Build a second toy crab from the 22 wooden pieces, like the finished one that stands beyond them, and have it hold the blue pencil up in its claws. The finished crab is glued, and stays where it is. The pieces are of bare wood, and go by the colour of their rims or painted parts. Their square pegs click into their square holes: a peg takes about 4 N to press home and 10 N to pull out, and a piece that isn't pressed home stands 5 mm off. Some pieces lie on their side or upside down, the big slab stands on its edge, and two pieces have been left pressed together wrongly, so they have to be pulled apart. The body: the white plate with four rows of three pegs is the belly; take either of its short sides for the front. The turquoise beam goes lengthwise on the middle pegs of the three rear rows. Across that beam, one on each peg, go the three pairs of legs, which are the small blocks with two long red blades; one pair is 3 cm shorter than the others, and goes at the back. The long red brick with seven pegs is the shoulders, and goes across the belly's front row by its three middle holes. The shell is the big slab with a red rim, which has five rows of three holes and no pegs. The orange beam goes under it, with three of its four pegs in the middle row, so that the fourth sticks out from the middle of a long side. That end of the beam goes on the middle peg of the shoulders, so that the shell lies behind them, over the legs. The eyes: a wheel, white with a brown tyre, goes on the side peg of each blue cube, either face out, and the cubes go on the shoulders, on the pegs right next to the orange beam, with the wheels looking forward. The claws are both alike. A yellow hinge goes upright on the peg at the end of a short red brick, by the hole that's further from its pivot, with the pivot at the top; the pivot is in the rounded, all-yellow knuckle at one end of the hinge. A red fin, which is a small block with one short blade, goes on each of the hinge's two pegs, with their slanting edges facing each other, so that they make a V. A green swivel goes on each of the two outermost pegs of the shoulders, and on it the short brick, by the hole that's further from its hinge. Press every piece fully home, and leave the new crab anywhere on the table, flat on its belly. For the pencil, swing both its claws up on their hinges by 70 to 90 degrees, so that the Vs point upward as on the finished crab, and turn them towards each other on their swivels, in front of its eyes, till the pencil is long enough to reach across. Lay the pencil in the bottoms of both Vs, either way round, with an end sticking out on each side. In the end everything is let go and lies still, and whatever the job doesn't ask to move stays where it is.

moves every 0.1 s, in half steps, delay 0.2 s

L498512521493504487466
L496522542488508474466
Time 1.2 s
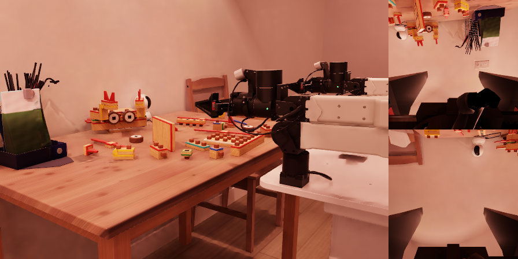C513 R596546623420508560440498420088 L508545500418503557443494418088

L492520550485506469480
L492514550486504471500
L492518550486504471500
L490520551485506469500
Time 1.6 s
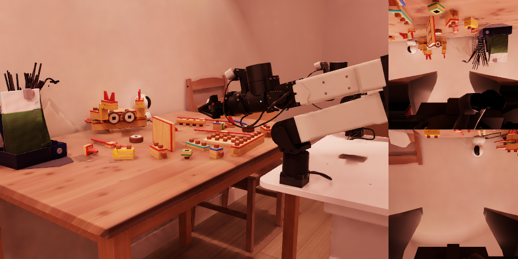C513 R596546623420508560440498420088 L508551508424524560438496422055

L491524553482506468500
L495526555481506467500
L499530553481506467500
L498530551479506468500
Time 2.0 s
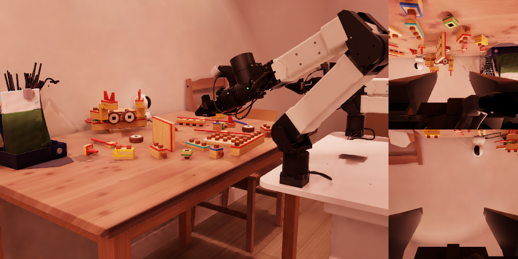C513 R596546623420508560440498420088 L507556519435549558434501425055

L499532553477506468500
L499530553477506468500
L500532552475506469500
L500532552473506470500
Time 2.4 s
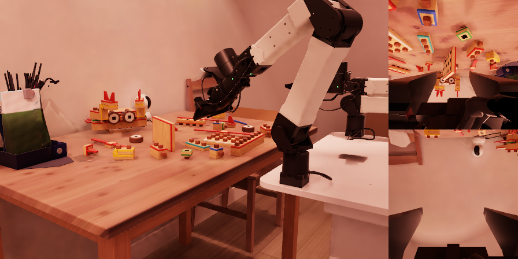C513 R596546623420508560440498420088 L506561529449569551432504427055

L502534550472506468500
L502534548471506469500
L504536546469506471500
L504536546469504471500
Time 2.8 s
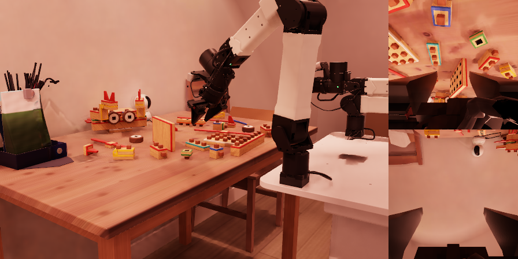C513 R596546623420508560440498420088 L505566539466585540430504429055

L503536545467504472500
L503534542466504473500
L508526521477502482500
L509524516478502484500
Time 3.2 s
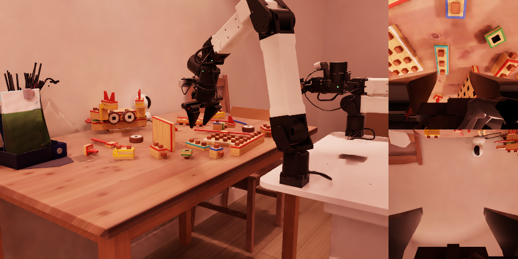C513 R596546623420508560440498420088 L505570549480595525428503430055

L504520522478502484500
L505524524478504484500
L507520510482502488500
L506520505486502491500
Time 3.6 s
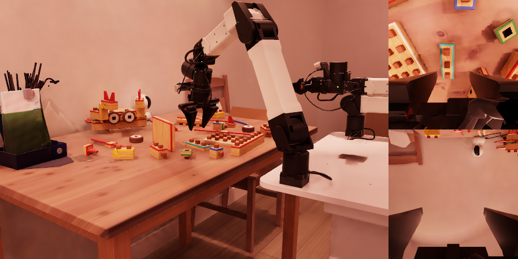C513 R596546623420508560440498420088 L504573555490599512427501431055

L505520506487502492500
L505522506487500492500
L506520505490500493500
L505518504490502493500
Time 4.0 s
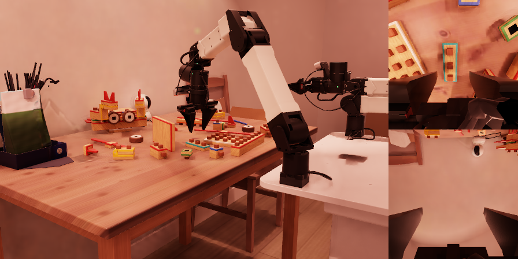C513 R596546623420508560440498420088 L504575557494600506427500432055

L504518505490502493500
L507518503490502493500
L507516500492500496500
L506512495495500496500
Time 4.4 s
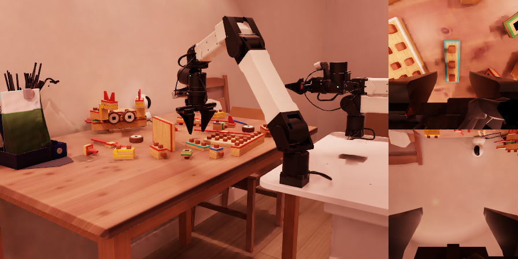C513 R596546623420508560440498420088 L504577559497600502426499432055

L505508496
L505508496
L504508495
L502508496
L503508498
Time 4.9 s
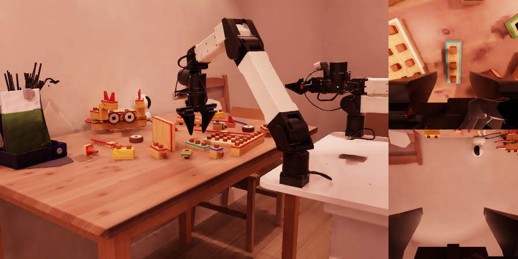C513 R596546623420508560440498420088 L505578559497600501426499432055

L502504499
hold
hold
hold
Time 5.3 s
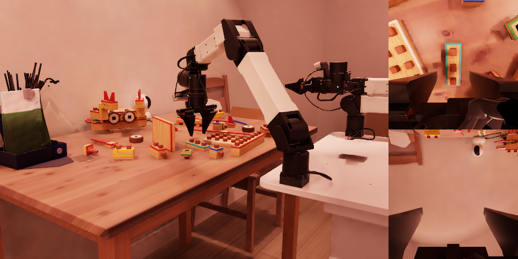C513 R596546623420508560440498420088 L505578559498600500426499432055

L500524500
L498548501
L498552504
L496542505
L496524505
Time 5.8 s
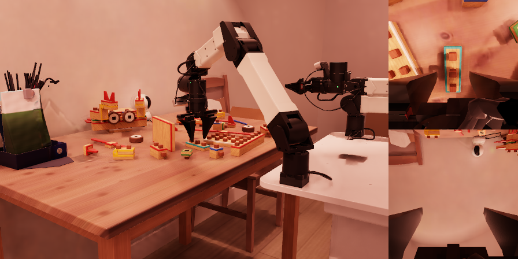C513 R596546623420508560440498420088 L505585558499600498426498433055

L498516504
L500508503
L498504501
L498502501501500502464
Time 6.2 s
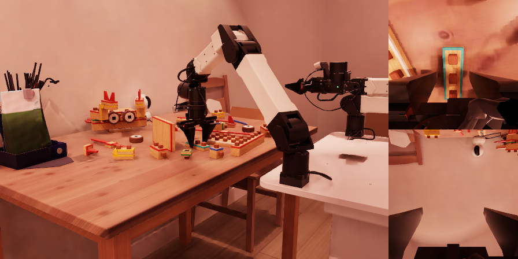C513 R596546623420508560440498420088 L505589559499600499426498432055

L500502500501500502464
L500502500500500500479
L498500501500500500489
L498500501500500500489
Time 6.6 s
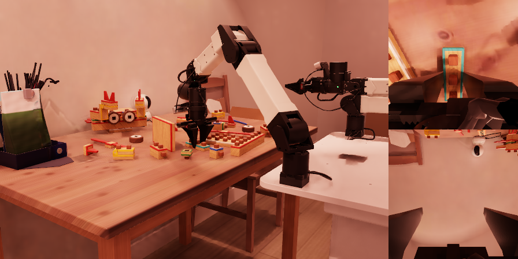C513 R596546623420508560440498420088 L505589559498600499426499432031

L498500501500500500489
L500474500
L501448502
L523432518500492500490
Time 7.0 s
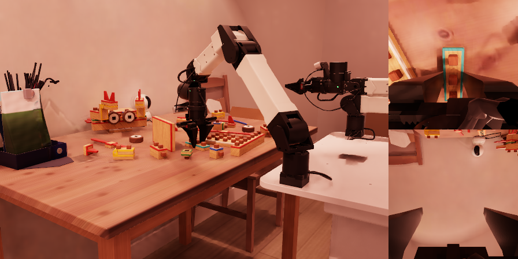C513 R596546623420508560440498420088 L505589559498600500426499432031

L545428534500482500490
L560448543499478498490
L560472543496474498490
L549490534496476498490
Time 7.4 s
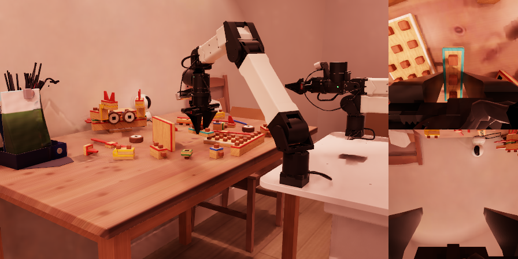C513 R596546623420508560440498420088 L511575567497600502431500427031

L544500530496476498490
L539502531497478500490
L533508525497482500490
L528506519497486500490
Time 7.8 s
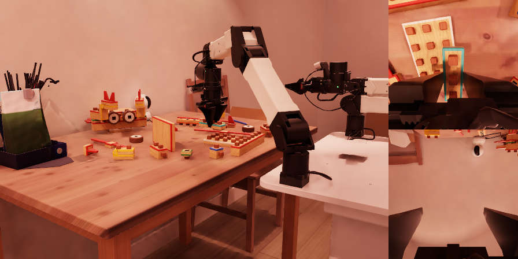C513 R596546623420508560440498420088 L520574574498600501442499418031

L515504511498490501490
L509510506498492501490
L506514505
L506516505
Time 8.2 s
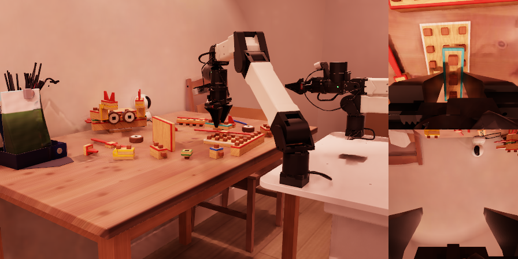C513 R596546623420508560440498420088 L525575578499600500448499415031

L505516506498496501490
L504514505
L504514505
L505514506500496500490
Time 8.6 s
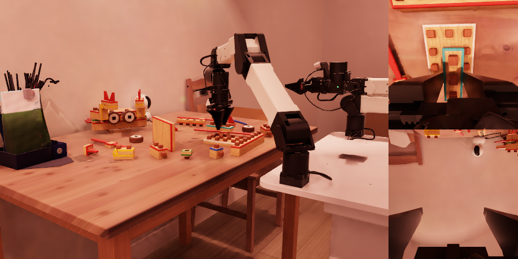C513 R596546623420508560440498420088 L526578579499600499449499414031

L502510503
L501504502
hold
hold
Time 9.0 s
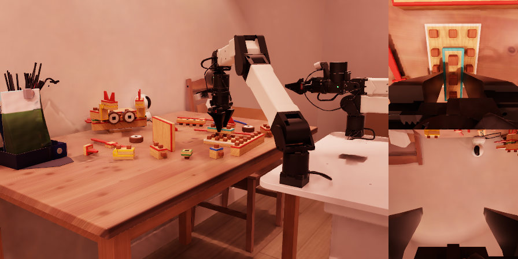C513 R596546623420508560440498420088 L526580580499600500451499413031

hold
L503508498
L505514496
L502510499
L500500503
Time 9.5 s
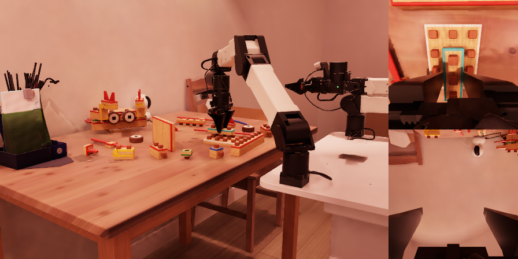C513 R596546623420508560440498420088 L527582579499600498451498413031

L500498503
L498500501
hold
L500500500
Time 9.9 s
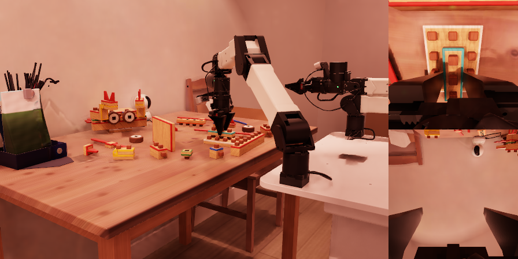C513 R596546623420508560440498420088 L527583579499600499451499413031

L500500500
L500502500
L500504500
L500504500
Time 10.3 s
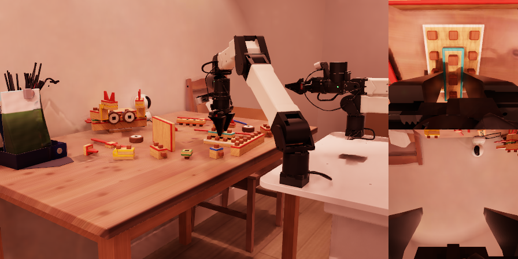C513 R596546623420508560440498420088 L527584579499600499451499413031

L500504500
L499506498
L500512497498500501490
L501516494
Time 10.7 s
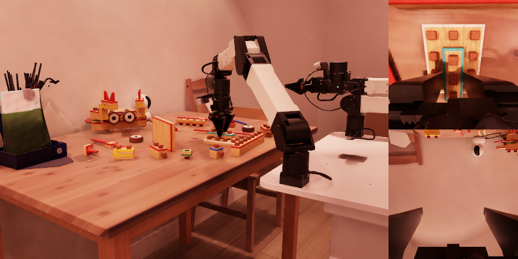C513 R596546623420508560440498420088 L527584579499600499451499413031

L501518494496500501490
L499516496
L501516494
L501516494
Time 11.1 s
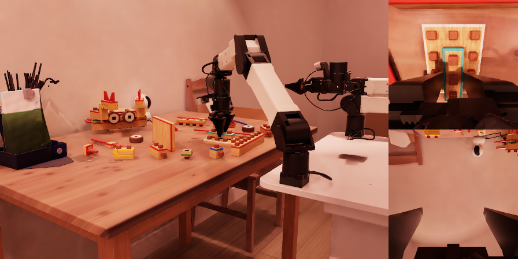C513 R596546623420508560440498420088 L527584579499600500451499413031

L499516496
L501516494
L501516494
L499514496
L499514496
L499514496
L499514496
L501514494
L501514494
L499514496
L501520494
L501526494494500499490
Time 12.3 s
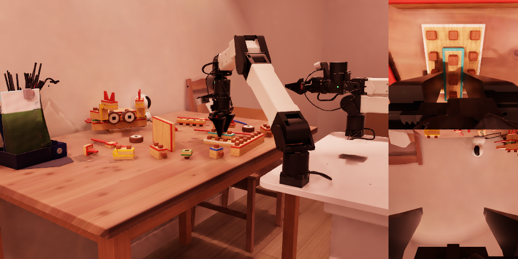C513 R596546623420508560440498420088 L527584579498600500451499413031

L501526494
L501530492494500499490
L501536492493500497490
L501534492493500497490
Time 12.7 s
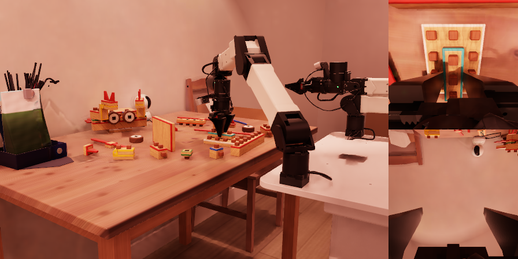C513 R596546623420508560440498420088 L527585579498600499451499413031

L503530490493500497490
L501528492
L501528492
L501528492
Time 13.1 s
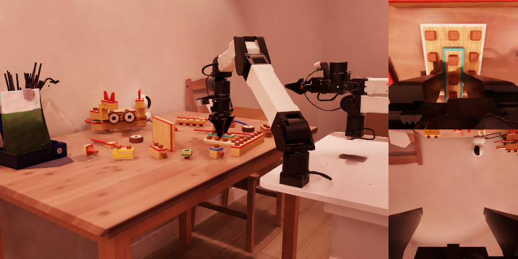C513 R596546623420508560440498420088 L527585579498600499451498413031

L501528492
L501528492
L501528492
L501528492
L501528492
L501528492
L501528492
L501528492
L501528492
L503520493497500500490
L502512496
L499504498500500500490
L499498498
L499500498500502500514
L500502497500500500511
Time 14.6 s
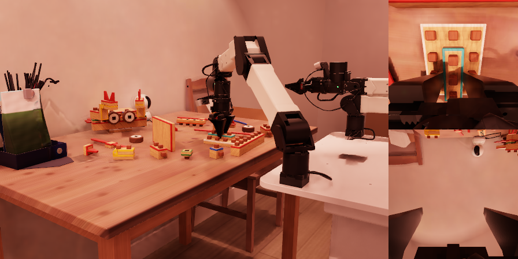C513 R596546623420508560440498420088 L527585579498600499451498413031

L499500498500500500506
L498496501
L500496500
L498496501
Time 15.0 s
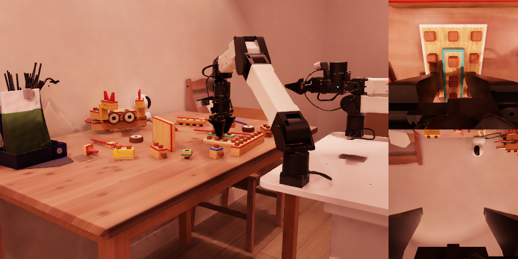C513 R596546623420508560440498420088 L527586579498600499451498413040

L502468499
L504440495
L511448487500484500500
L515468484500468500500
L517486483500460500513
L517490485500458500513
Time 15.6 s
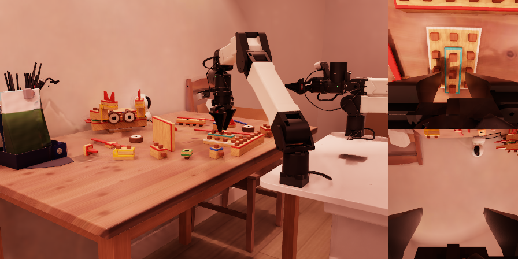C513 R596546623420508560440498420088 L528579578498600499456499410040

L516486488503456500507
L517488485503456500500
L518488484503458500500
L518490484501458502500
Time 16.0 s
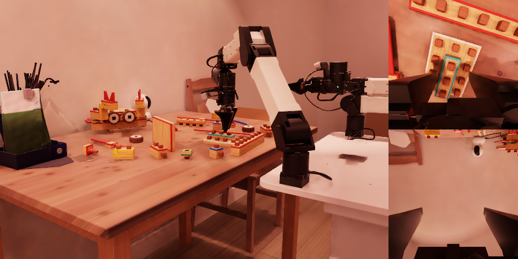C513 R596546623420508560440498420088 L532578575499600498484498401053

L519490486501456502500
L517490485501456502500
L515488484503456500500
L515488484501456502500
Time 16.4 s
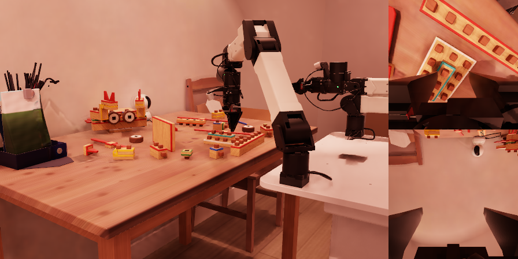C513 R596546623420508560440498420088 L536577572499600497510497401053

L517490483501458502500
L519490482500458500500
L517490483501456502500
L515490484501456502500
